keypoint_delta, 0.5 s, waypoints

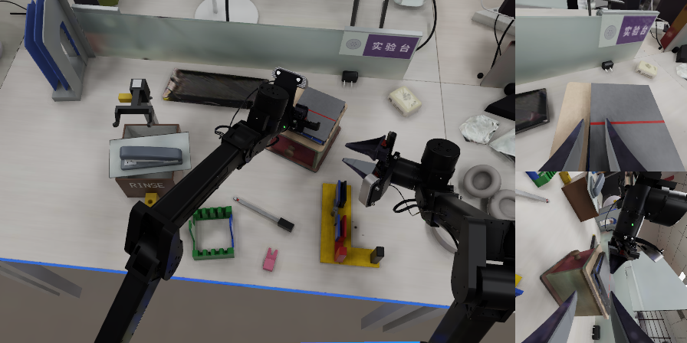R 194 822 451, -87 17 46, 2 -93 37, 40. L 83 820 575, 47 52 71, 87 -13 -48, 26. Camera 953, -1 90 44, 100 1 0

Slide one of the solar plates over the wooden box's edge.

R525517533488480489485464462 L502501500503498499512498496
